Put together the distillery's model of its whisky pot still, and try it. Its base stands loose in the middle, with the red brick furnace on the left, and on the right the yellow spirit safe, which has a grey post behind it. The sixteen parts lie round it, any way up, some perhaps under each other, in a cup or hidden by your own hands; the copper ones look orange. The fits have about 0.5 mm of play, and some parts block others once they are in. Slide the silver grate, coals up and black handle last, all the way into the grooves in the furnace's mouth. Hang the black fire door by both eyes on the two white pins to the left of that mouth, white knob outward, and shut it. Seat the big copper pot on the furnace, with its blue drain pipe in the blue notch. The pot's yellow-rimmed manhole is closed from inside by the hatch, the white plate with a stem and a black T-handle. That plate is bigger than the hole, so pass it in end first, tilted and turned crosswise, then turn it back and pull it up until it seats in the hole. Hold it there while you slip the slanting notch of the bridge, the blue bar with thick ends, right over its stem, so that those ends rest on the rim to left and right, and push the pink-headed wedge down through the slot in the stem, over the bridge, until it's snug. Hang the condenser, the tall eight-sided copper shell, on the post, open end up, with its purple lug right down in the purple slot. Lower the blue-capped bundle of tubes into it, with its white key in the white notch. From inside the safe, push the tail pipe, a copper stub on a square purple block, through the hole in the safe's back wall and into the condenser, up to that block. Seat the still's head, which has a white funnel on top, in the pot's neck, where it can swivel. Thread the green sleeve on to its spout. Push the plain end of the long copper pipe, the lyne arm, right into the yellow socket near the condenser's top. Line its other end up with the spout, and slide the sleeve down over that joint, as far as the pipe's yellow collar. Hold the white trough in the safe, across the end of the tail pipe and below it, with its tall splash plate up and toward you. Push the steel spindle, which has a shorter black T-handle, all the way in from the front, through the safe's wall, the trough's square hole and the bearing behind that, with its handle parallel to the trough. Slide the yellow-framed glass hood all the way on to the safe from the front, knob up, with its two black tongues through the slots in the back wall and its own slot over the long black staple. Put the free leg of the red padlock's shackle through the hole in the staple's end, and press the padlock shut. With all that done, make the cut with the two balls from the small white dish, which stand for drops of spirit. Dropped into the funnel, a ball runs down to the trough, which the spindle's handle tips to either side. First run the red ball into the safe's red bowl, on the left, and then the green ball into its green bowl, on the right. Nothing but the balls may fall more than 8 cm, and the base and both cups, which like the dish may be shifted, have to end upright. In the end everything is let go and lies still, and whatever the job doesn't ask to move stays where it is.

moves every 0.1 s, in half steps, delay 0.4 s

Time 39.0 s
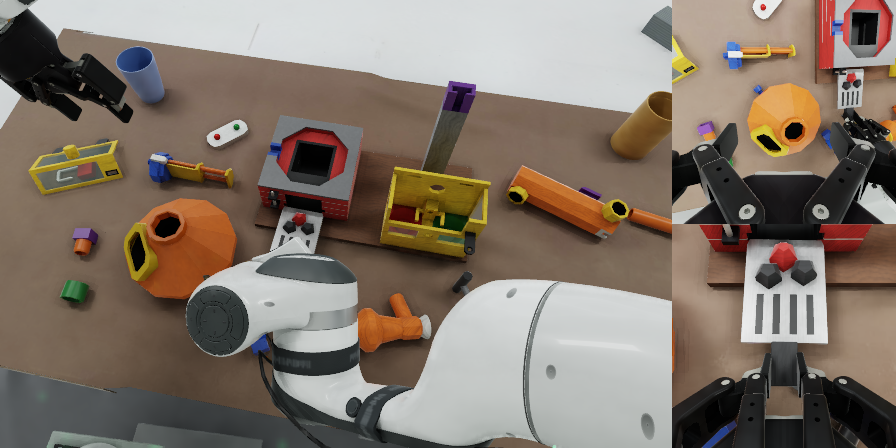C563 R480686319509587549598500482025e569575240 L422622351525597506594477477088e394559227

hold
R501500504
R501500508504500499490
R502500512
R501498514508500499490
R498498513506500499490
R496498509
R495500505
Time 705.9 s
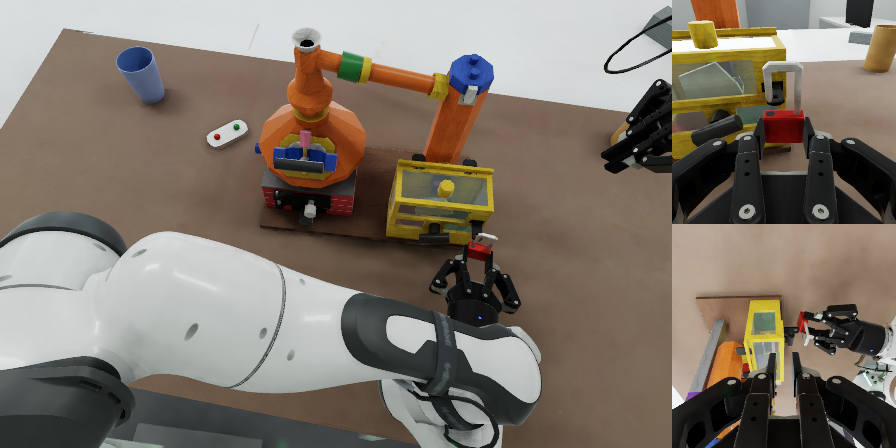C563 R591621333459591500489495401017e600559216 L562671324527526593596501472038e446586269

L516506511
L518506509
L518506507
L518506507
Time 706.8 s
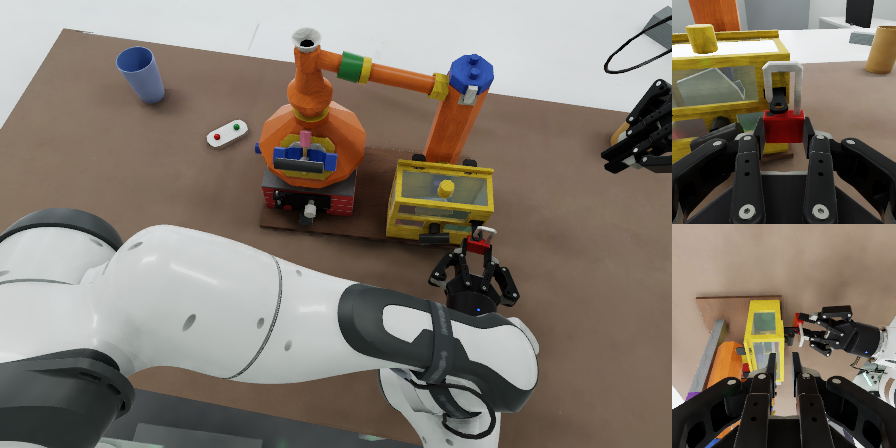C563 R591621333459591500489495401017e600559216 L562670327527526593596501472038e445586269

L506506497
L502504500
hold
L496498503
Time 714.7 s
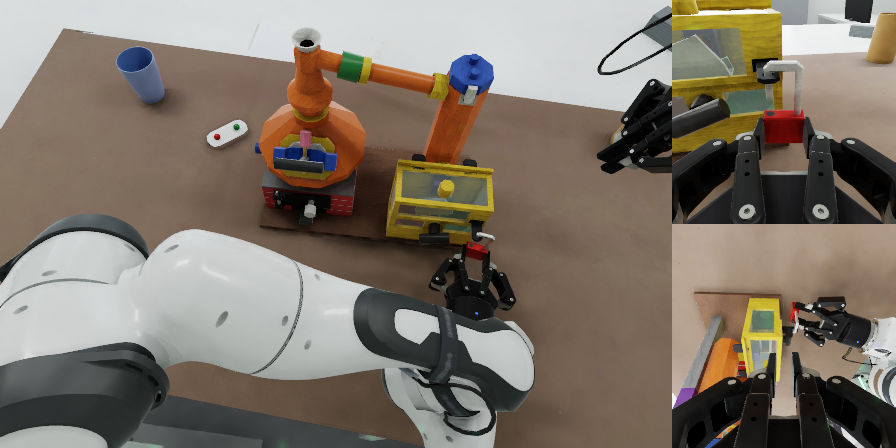C563 R590621333460592499497497400010e600559216 L564678327527526593596501471038e449591271

R451544476518448489500
R453544476518448489500
R453542476516448487500
R451542476516448487500
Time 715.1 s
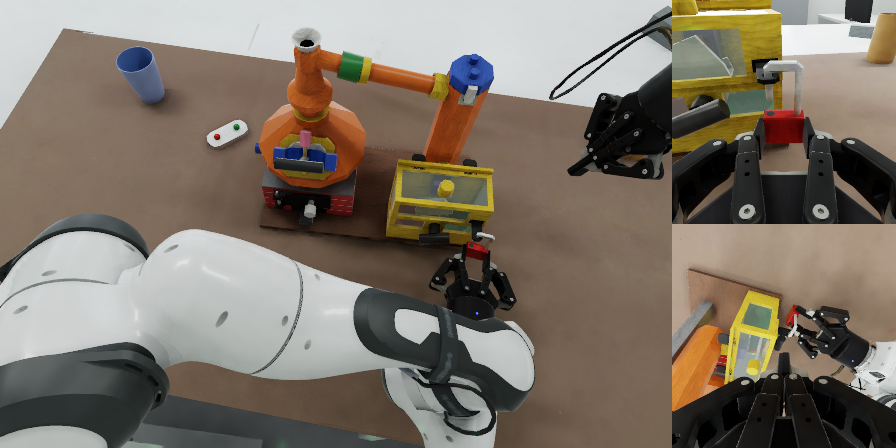C563 R581626333467595498520505402000e599559215 L564678327527526593596501471038e449591271

R449540477514446487500
R451540478514446487500
R458542479512446488500
R464546482512446488500
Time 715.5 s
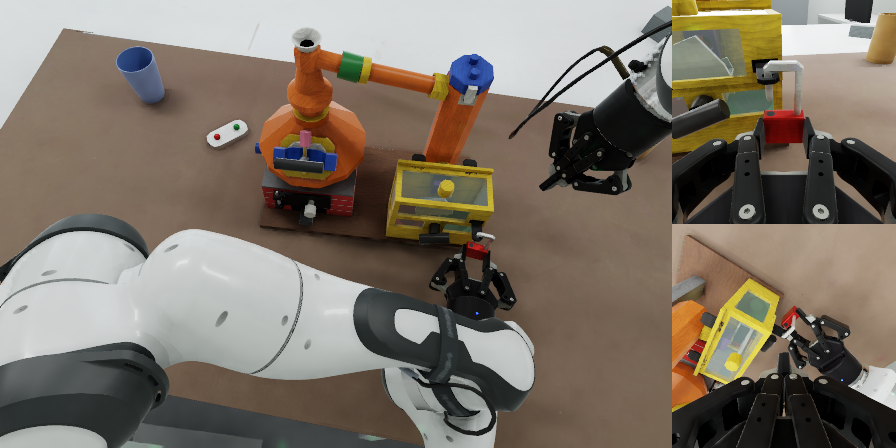C563 R574633331474597497545510411000e598559213 L564678327527526593596501471038e449591271

R475554486512446488500
R486560490510446486500
R495568493510448486500
R499568496508454486500
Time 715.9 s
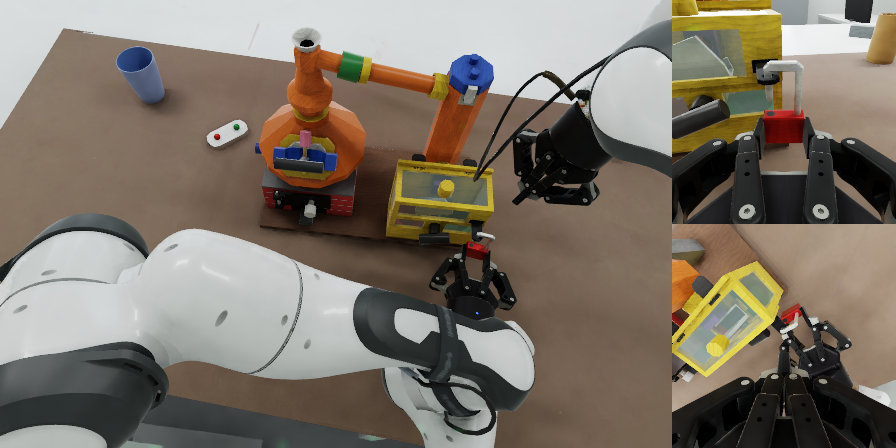C563 R567638328481598497567511427000e597559213 L564678327527526593596501471038e449591271

R500556500506466489500
R502550502504476491500
R503544504503482493500
R503540506503484493500
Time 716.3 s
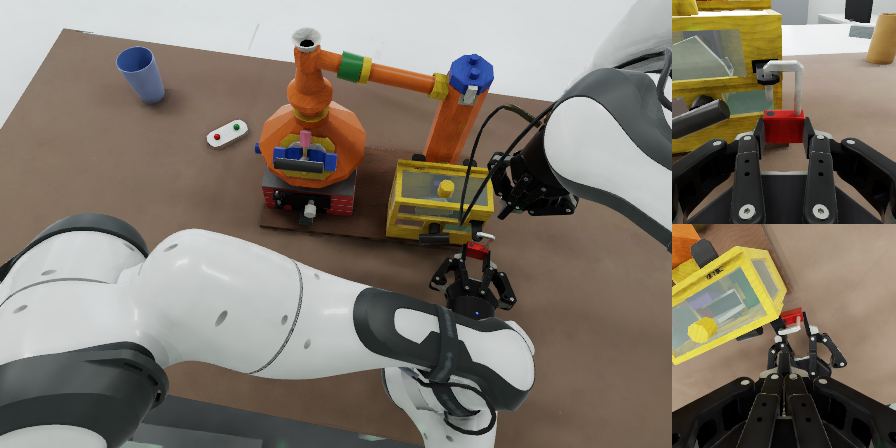C563 R564646327487599497584510447000e596559213 L564678327527526593596501471038e449591271

R503538506503486493500
R503532506503490493500
R503530506503492495500
R501530504501494496500
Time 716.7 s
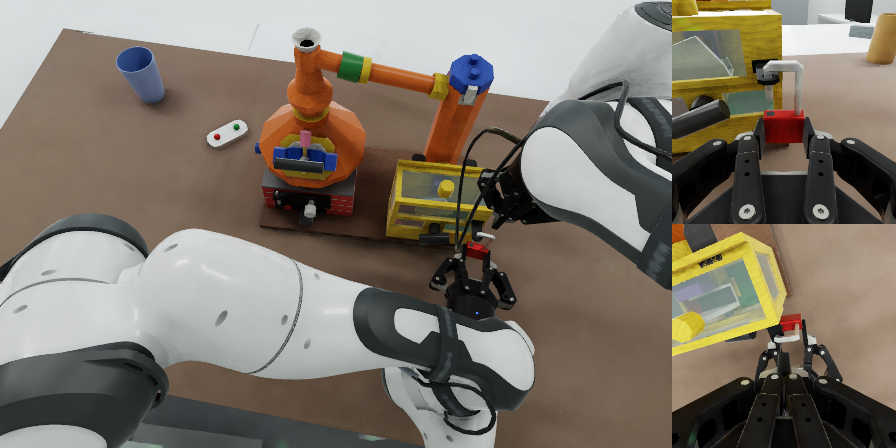C563 R564652326490599497590508458000e595559214 L564678327527526593596501471038e449591271

R503530504501494496500
R501530504501496496500
R501524506
R501520504
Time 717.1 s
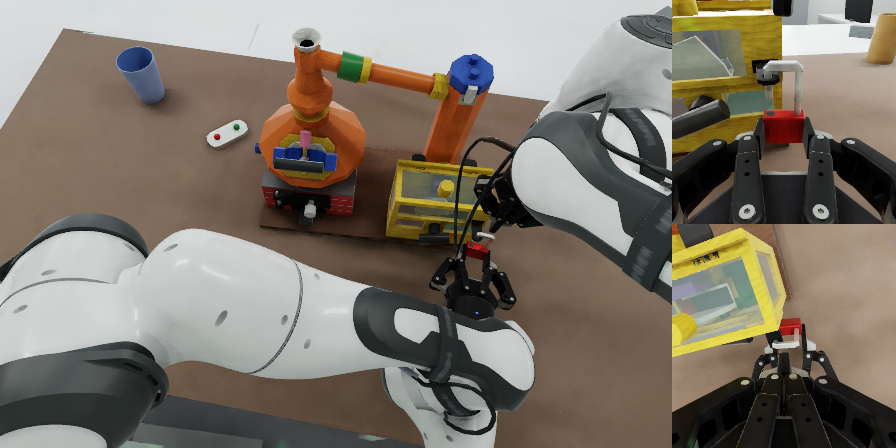C563 R564655326491600497592507461000e594559215 L564678327527526593596501471038e449591271

R501516504
R501514504
R501512504
R501512504
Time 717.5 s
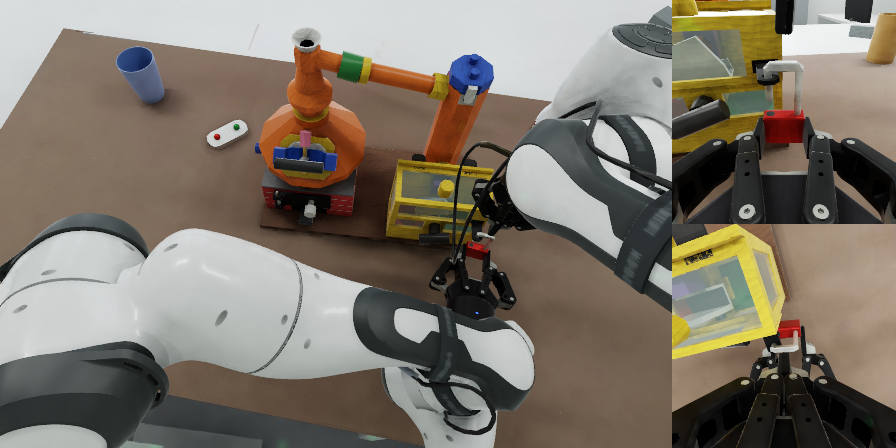C563 R564657326491600496592507461000e593559216 L564678327527526593596501471038e449591271

R501512504
R500510502
R500506502
hold
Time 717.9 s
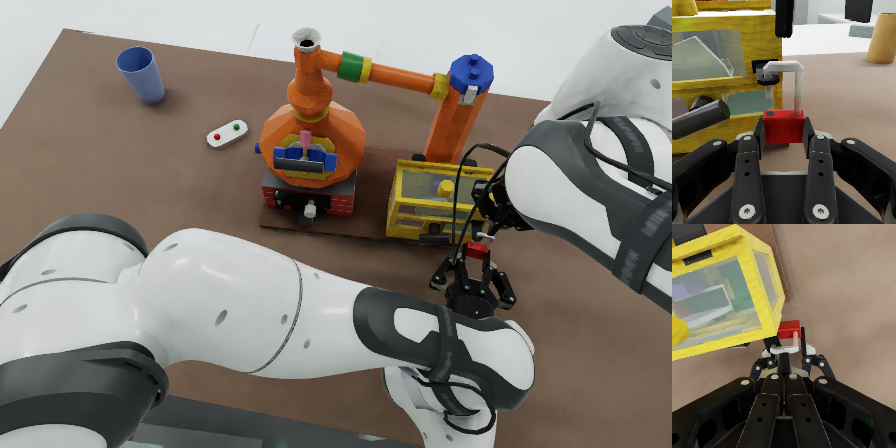C563 R564658326491600497592507462000e593559216 L564678328527526593596501471038e449591271

hold
R502496500
R502496500
R502496500
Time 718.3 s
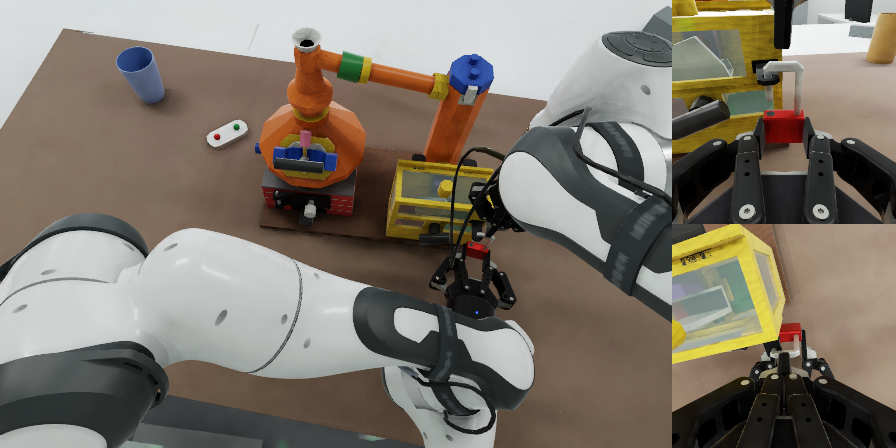C563 R564660327493600497593506463000e592559216 L564678328527526593596501471038e449591271

hold
hold
hold
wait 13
R500506498
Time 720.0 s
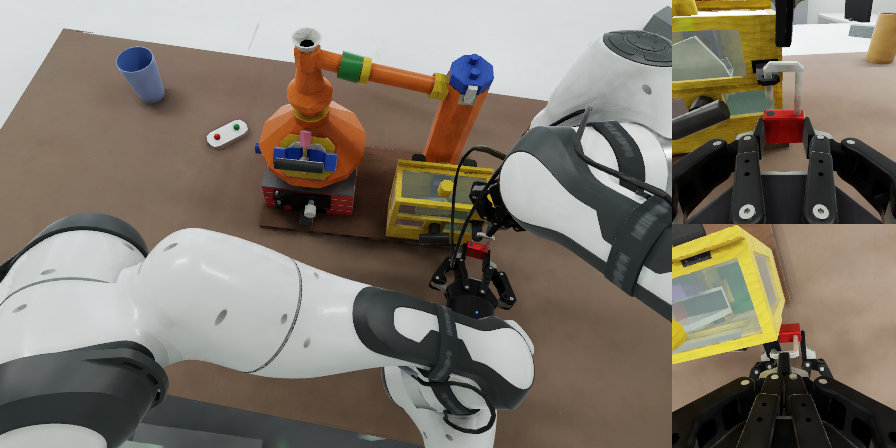C563 R564659327493600497593506463000e593559216 L564678328528526592596501471038e449591271

R500510498
R500516498
R500522498
R500524498
R500528500
R498530500
R498528502
R499524504
R497522507
R497520507
R497520507
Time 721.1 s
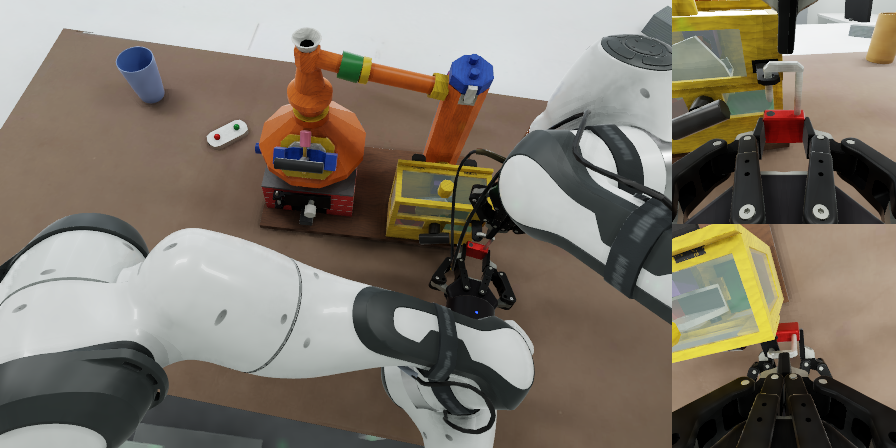C563 R564660326493600497593506463000e593559216 L564678328528526592596501471038e449591271

R497520507
R497518505
R497512505
R496508503
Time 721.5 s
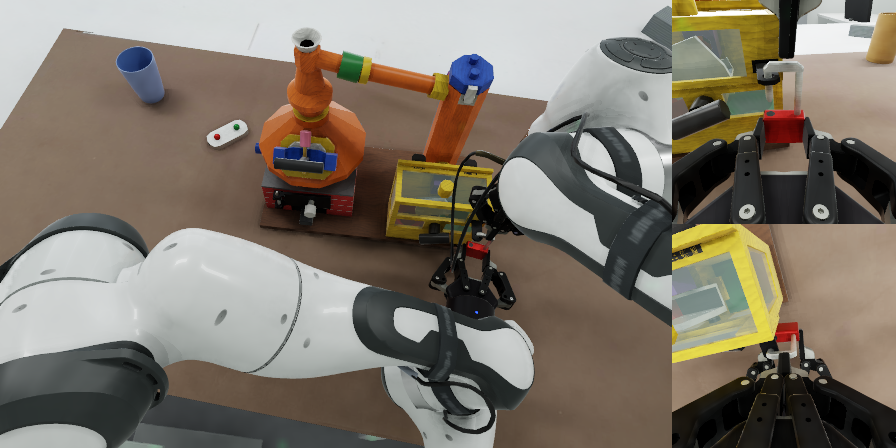C563 R564661326493600497593506463000e593559216 L564678328528526592596501471038e449591271

R496506501
R496504501
R496504501
R496502501
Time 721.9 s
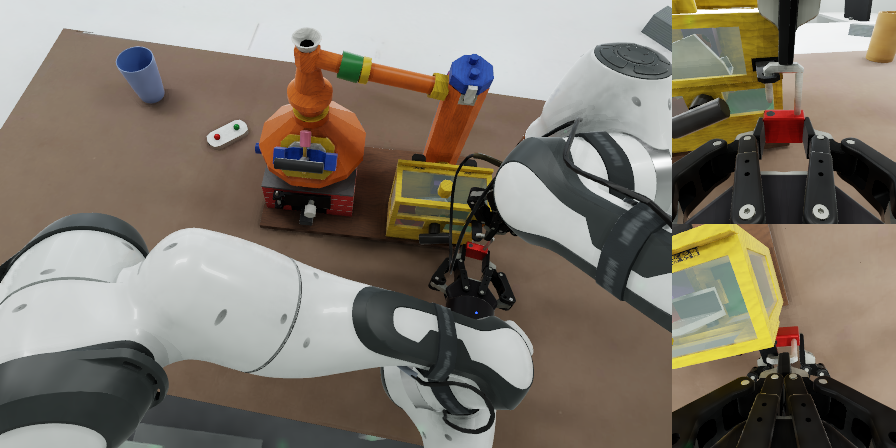C563 R564663327493600497593505463000e592560217 L564679327528527592596501471038e449591271

R496502501
R498502498
hold
hold
hold
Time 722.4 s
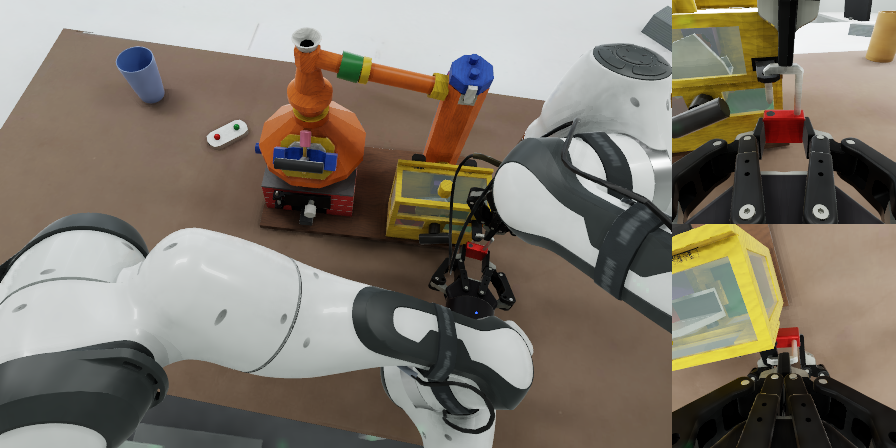C563 R564663327493600498593505463000e592560217 L564679327528527592596501471038e449591271

hold
R498504498 L500494500
R498506498 L500490500
R498508498 L500486500
R498510498 L500482500
R500510498 L500486500
R500514498 L500484498
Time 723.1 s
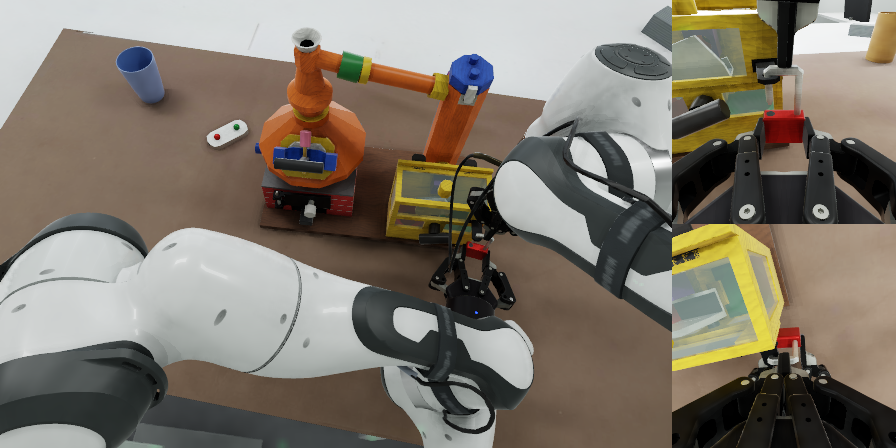C563 R564663327493600498593506463000e592560217 L564678327528526592596501471038e449591271

R500516498 L500484498
R500516498 L500490498
R500518498 L498490498
R500518498 L500488498
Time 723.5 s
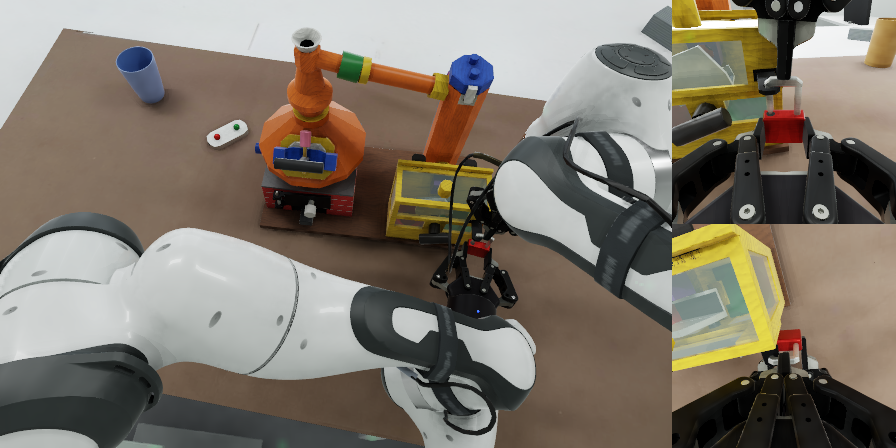C563 R564663327492600498593506463000e592560217 L564676328528526593596500471038e448590271

R500518498 L500488498
R500518498 L500488500
R500518498 L500488500
R500518498 L500488500
R500518498 L500488500
R500518498 L500488500
R500518498 L500488502
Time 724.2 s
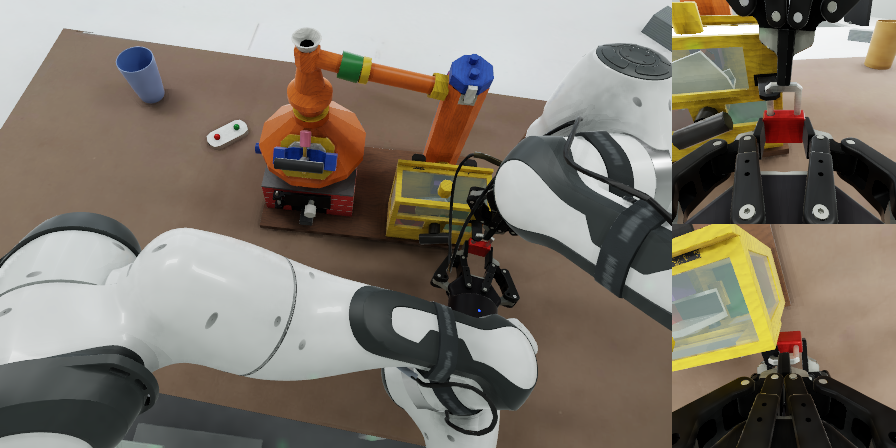C563 R564663327492600498593506463000e592560217 L564675327528526593596501471038e448589270

R499518496 L500488502
R499518496 L500488502
R499518496 L500488502
R499518496 L500488502
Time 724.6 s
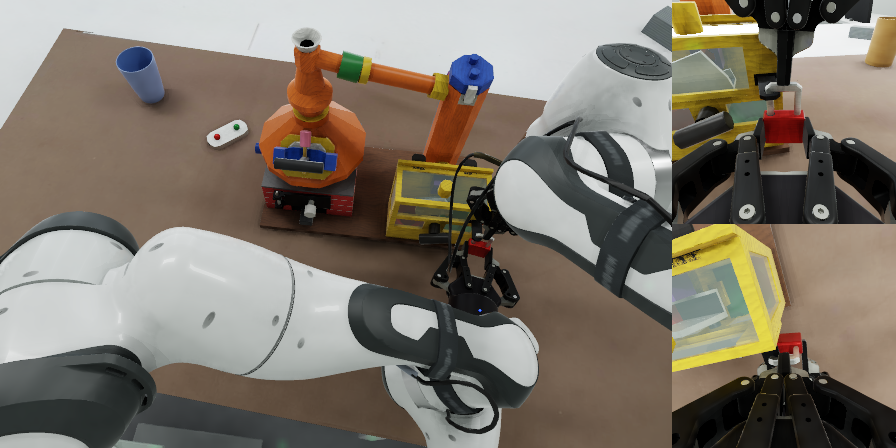C563 R564663327492600498593506463000e592560217 L564675327527527592596501471038e448589270

R499520496 L500486502
R499522496 L500482502
R499526496 L500480502
R499528496 L500476502
R499530496 L501476504
R499532496 L501476504
R499532496 L501476504
R499532496 L501476504
R499532496 L501478504
R499532496 L501478504
